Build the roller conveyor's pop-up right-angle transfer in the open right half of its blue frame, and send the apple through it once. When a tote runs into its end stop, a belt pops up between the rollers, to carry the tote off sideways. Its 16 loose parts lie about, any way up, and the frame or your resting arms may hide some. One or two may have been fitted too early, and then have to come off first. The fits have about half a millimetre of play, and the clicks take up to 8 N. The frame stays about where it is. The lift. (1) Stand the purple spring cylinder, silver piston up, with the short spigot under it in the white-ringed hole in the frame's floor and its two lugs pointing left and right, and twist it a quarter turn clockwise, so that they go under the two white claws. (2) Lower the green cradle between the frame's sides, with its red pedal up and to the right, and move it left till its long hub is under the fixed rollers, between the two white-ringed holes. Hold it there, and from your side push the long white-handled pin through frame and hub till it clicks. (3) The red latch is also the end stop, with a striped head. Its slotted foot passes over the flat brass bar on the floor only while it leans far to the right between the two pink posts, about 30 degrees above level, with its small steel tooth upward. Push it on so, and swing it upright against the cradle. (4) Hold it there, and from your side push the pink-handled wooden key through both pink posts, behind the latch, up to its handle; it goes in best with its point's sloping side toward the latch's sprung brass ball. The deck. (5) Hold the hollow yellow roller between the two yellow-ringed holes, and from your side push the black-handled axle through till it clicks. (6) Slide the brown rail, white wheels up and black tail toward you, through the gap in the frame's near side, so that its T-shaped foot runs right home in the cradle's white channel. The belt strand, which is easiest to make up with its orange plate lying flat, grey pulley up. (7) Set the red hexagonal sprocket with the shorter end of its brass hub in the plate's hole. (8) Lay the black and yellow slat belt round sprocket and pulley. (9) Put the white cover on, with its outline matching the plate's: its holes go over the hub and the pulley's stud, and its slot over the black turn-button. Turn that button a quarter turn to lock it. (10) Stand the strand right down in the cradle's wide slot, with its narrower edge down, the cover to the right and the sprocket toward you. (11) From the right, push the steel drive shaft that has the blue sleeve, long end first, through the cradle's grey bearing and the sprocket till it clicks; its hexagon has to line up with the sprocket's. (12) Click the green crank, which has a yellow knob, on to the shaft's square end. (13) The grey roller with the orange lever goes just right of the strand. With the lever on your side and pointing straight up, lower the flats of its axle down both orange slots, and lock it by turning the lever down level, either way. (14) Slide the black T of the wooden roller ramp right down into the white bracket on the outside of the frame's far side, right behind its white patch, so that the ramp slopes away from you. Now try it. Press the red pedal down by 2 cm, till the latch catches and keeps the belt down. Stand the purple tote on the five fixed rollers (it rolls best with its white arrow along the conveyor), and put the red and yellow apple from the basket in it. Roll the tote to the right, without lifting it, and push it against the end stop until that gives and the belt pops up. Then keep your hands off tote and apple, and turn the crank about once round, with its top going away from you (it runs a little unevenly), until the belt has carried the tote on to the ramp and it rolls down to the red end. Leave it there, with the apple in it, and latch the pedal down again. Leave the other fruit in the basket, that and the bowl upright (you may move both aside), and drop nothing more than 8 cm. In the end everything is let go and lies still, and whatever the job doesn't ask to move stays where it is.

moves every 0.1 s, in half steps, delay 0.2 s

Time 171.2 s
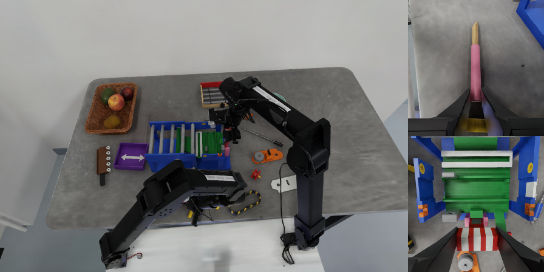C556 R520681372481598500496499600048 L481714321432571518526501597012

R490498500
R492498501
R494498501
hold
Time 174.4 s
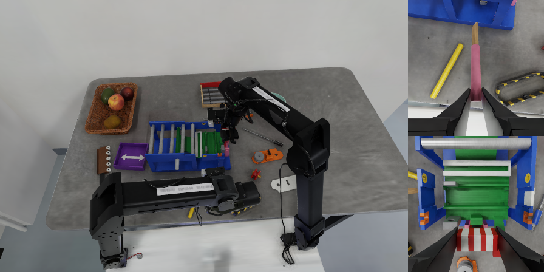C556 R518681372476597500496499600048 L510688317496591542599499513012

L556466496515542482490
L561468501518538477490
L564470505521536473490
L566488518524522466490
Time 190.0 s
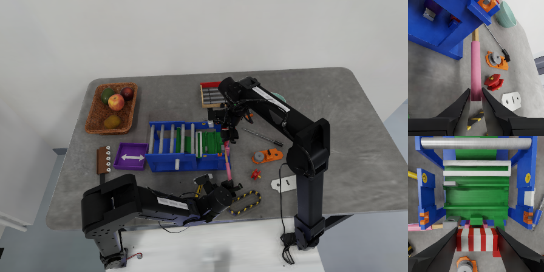C556 R518681372476597500496499600048 L524698335546551572572431502012

hold
hold
hold
L502496500
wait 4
L501500506
L502500513
L499502516
L501502514
L501502514
L501502514
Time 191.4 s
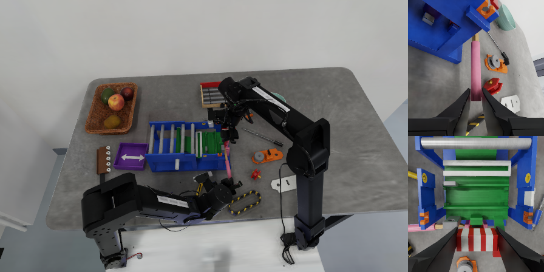C556 R518681372476597500496499600048 L524698337546551573572431503012

L503502509
L504502503
hold
hold
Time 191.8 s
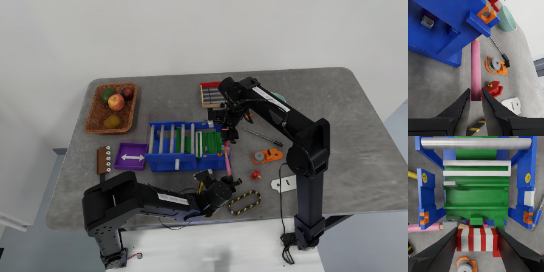C556 R518681372476597500496499600048 L524698339546551573572431503012

hold
hold
L499502506
L498502512
L497500518
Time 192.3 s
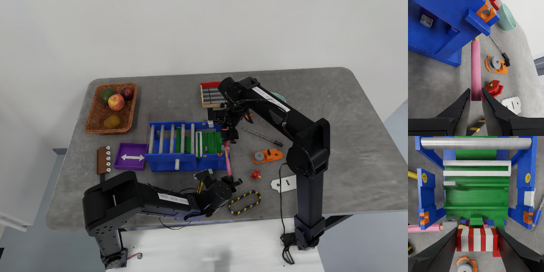C556 R518681372476597500496499600048 L525698339546551572572431502012

L496498522
L493496525
L490492531504494501490
L488490530504492499490
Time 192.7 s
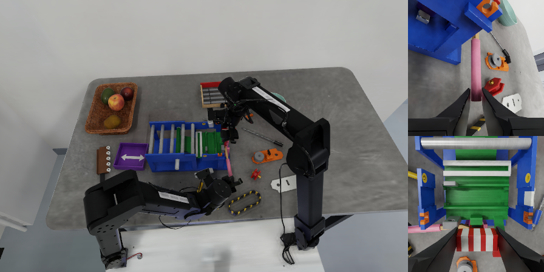C556 R518681372476597500496499600048 L525699339549553570572431501012

L487488528506488499490
L485486528508486499490
L485486528508486499490
L485484528508486499490
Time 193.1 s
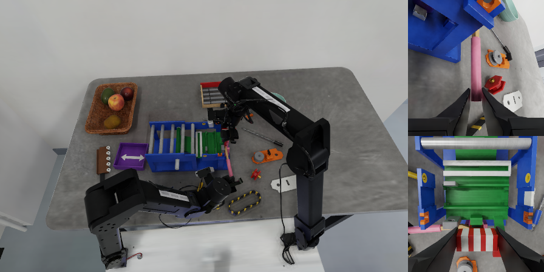C556 R518681372476597500496499600048 L526700339550554567573431501012

L485484528508486499490
L485484528508486499490
L485484528508486499490
L484482534508486499490
L483480538509486497490
L483482538509486497490
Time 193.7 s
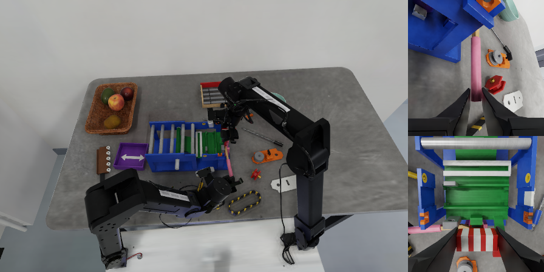C556 R518681372476597500496499600048 L526700339550554567573432501012

L481480537511486498490
L481480537511484498490
L481480535511484498490
L481478535511484498490
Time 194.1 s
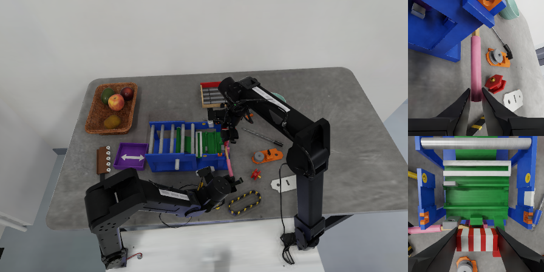C556 R518681372476597500496499600048 L526701339551555566573432501012

L481478535511484498490
L481480535511484498490
L481480535511484498490
L482478542511484498490
L481478547511484498490
L481478547511482498490
L479478549513482498490
L478476553513482498490
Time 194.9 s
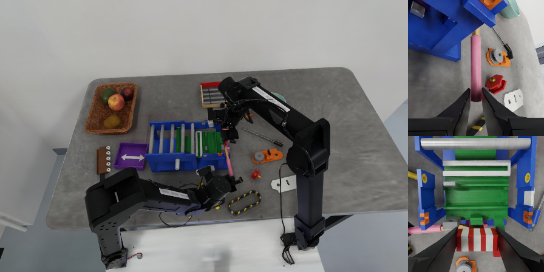C556 R518681373476597501496498600048 L527701340552556565573432500012

L479474551513480496490
L477474549513480496490
R501500496 L477472549515478497490
R501500496 L477472549515478497490
